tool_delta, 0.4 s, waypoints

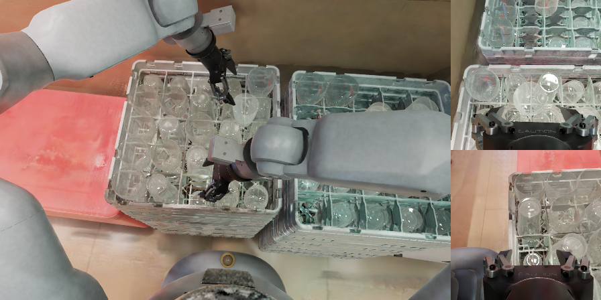R -57 698 193, -50 86 7, 12 -1 99, 74. L 25 655 429, 42 91 -2, -6 0 -100, 94. Camera 1590, 0 93 36, 100 0 0

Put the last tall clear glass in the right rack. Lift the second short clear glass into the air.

R567488539500510501501 L501500500499499500501
